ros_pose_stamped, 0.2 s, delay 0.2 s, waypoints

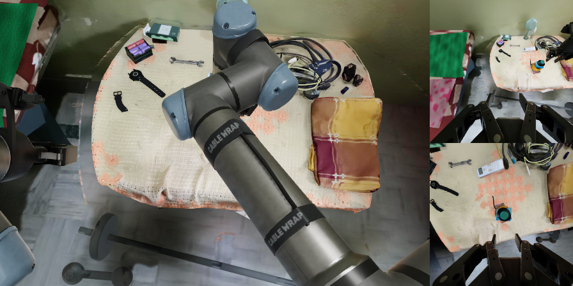R 595 17 230, 0 0 -100, -18 -98 0, 50. L 376 322 420, 48 2 -88, 0 -100 -2, 68. Camera 149 11 948, 45 4 -89, 9 -100 0
right_pose: {position: {x: 0.5952, y: 0.0173, z: 0.2298}, orientation: {x: -0.996, y: 0.093, z: 0.000, w: 0.000}}
right_gripper: {position: 0.0499}
left_pose: {position: {x: 0.3763, y: 0.3223, z: 0.4203}, orientation: {x: -0.969, y: 0.003, z: -0.248, w: 0.010}}
left_gripper: {position: 0.0681}

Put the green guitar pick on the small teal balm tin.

finished: true
